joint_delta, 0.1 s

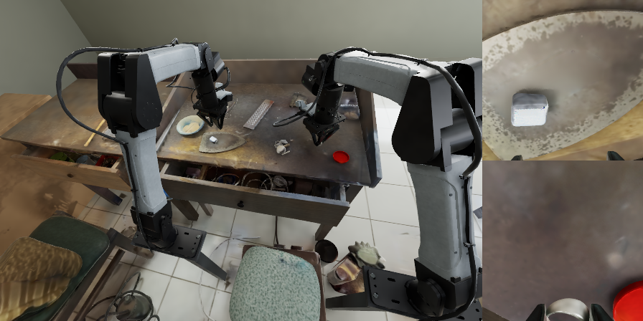R joints 30 131 117 -79 0 -9, 373 -91 76, -5 -3 -100, 63 -77 -1, 20. L joints -6 118 101 -74 0 8, 390 268 99, -1 0 -100, -25 -97 0, 38. Camera -94 -3 559, 57 24 -79, 23 -96 -12

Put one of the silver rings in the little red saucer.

R442418402538493677480 L500500500500500500501
